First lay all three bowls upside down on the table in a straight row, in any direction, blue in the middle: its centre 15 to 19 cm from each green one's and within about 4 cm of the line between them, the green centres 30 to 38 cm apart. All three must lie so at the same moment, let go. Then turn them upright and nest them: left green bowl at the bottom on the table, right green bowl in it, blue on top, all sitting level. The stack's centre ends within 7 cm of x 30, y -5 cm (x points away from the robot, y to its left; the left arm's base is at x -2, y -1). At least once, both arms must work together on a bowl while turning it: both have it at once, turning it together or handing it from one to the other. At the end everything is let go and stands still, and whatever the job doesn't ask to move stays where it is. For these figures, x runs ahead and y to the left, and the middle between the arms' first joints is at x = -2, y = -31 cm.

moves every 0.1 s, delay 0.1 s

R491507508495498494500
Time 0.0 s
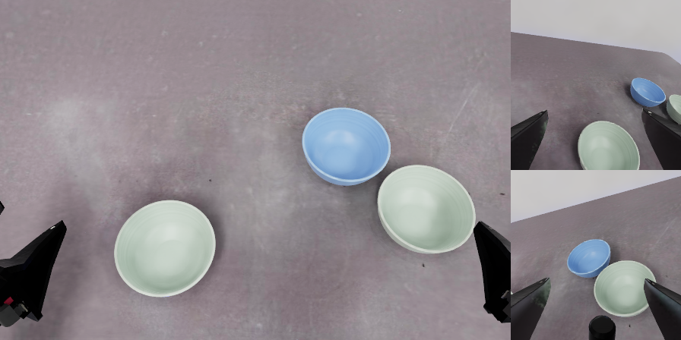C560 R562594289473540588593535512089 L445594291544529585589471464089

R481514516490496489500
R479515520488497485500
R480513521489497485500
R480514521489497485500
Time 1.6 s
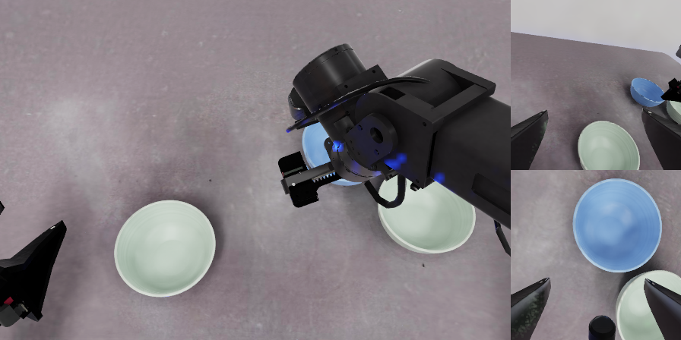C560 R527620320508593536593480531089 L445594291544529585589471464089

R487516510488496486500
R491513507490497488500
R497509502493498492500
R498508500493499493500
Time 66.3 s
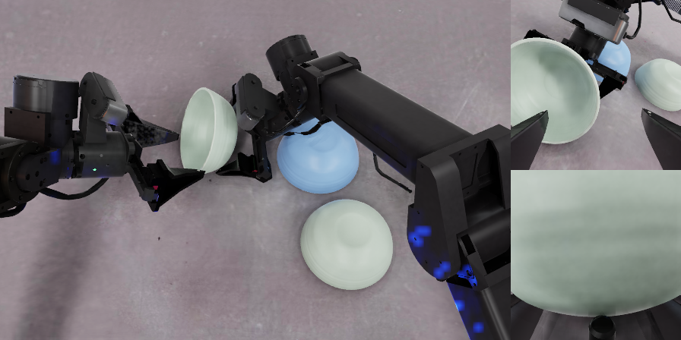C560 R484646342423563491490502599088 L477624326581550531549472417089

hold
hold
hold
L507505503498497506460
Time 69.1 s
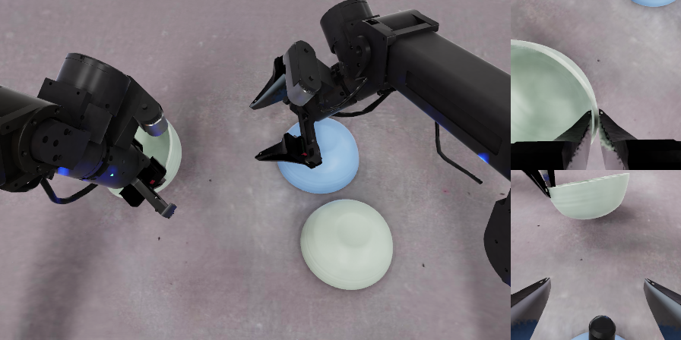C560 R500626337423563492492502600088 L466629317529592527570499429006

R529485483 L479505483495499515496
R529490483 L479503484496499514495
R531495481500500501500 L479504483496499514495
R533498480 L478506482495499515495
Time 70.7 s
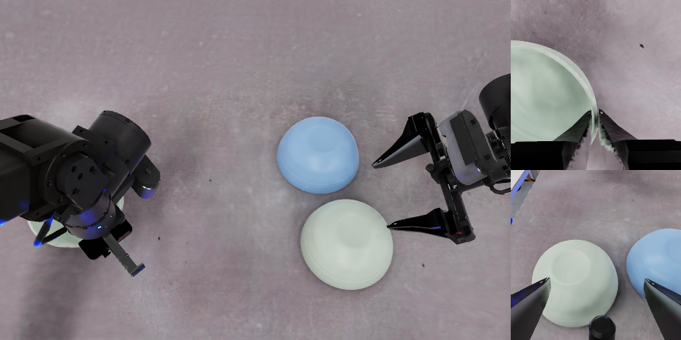C560 R543627311422563493493502600088 L446638302481597513567523429006

R518520487 L497505497
R517521489 L497505496
R510513494 L497505496
R508512495 L497505496
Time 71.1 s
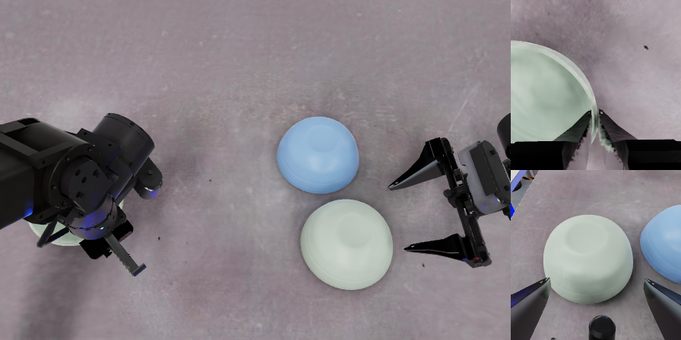C560 R549634307422562494494502600088 L445639302480597515566525429006

R508512494 L498505495
R509513493499501499500 L498505495
R508510494 L498505495
R506508495 L498504495
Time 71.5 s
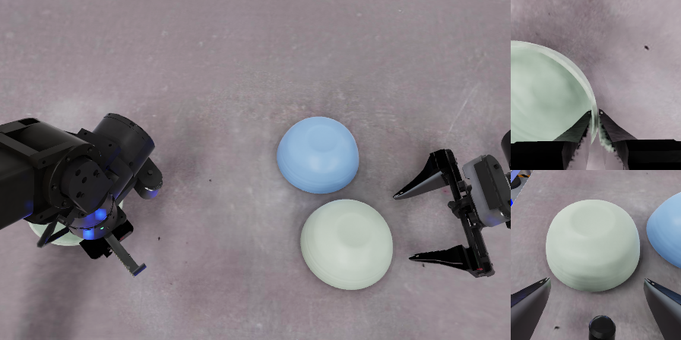C560 R552638305422562495494501600088 L445639302479597515566525430006

R506507496 L498504495
R505507495 L498504495
R505507495 L498504495
R505507495 L498504496
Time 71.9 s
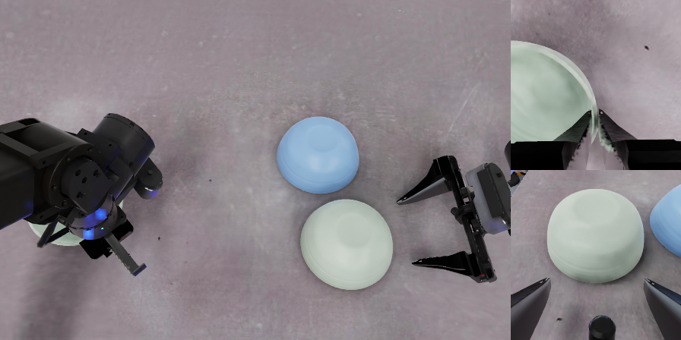C560 R553641304422562495494501600088 L445639302479597515566525430006

R504505496 L498504495
R503503497 L498504495
R502501497 L498504495
R501500497 L498504495
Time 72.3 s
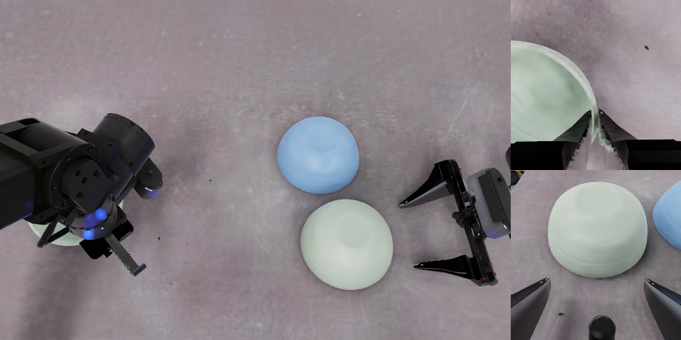C560 R554642304422562495494501600088 L445639302479597515566525430006

R501500497 L498504495
R501500497 L498504495
R501500497 L498504495
R500500498 L498504495
L498504495
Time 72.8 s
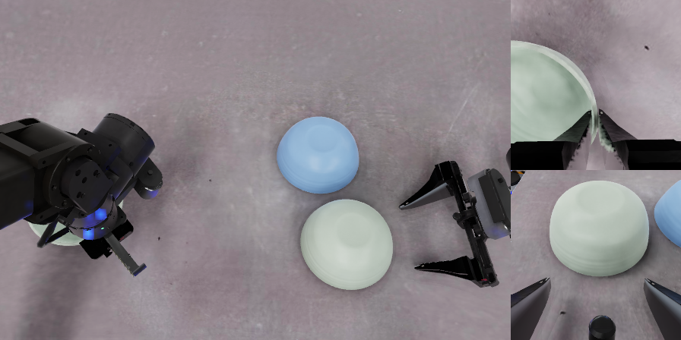C560 R554642303422563495494502600088 L445639302479597515566525430006

L498504495
L498504495
L498504495
L498504495
L498504495
R500500500500500500472 L498504495498500500540
R500500500500500500472 L498504495498500500540
R500500500500500500484 L498502497498500500540
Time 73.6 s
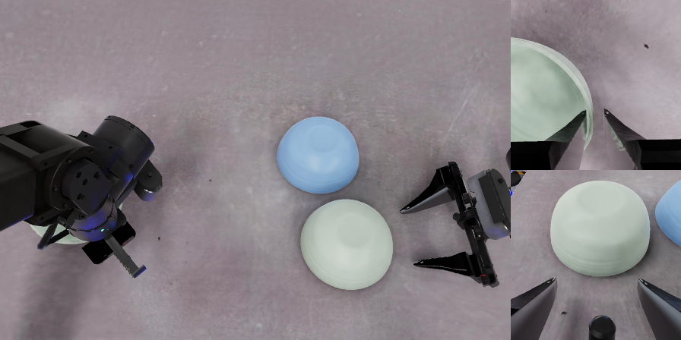C560 R554642303422562494494502600069 L445640302479597514567524429026

L499499499499500500540
L499499499500500500540
L500498500500500500524
L500499501501500500508
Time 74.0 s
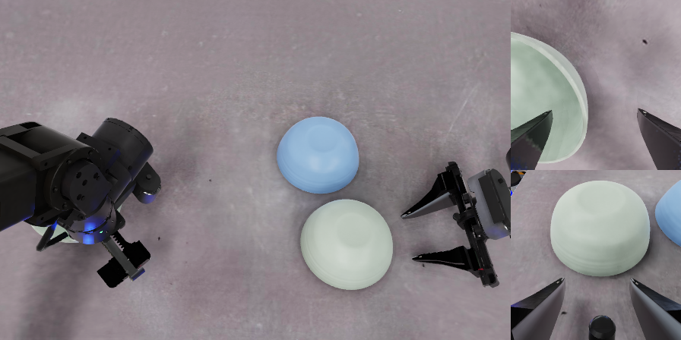C560 R554642303422562494494502600061 L445640301480597512567523429084

hold
hold
hold
L500487500
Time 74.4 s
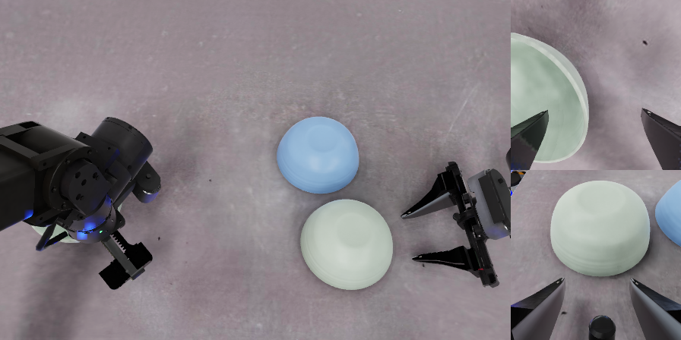C560 R554642303422562494494502600061 L445640301480597513567523429088

L501474499
L505470499500501499500
L508475498500502497500
L517487498501505492500
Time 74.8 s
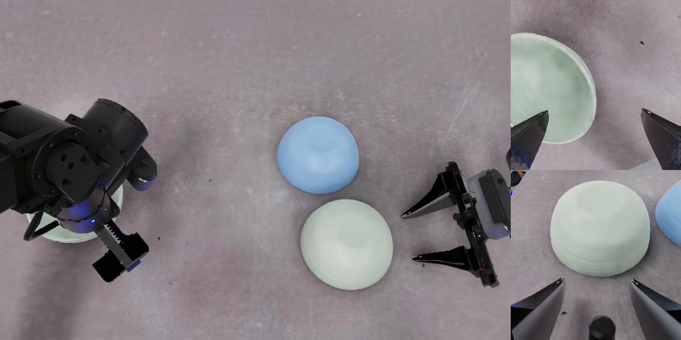C560 R554642303422562494494502600061 L446631301481597514567523429088

L526496499502508488500
L534504501503511484500
L537507502504512482500
L538507503505512481500
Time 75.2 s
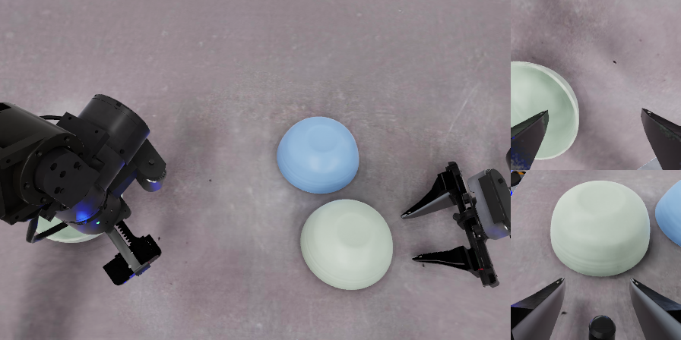C560 R554642303422562494494502600061 L455630301498598518563515423088

L539507504506512481500
L540507504506512480500
L540506504506513480500
L540505504506513480500
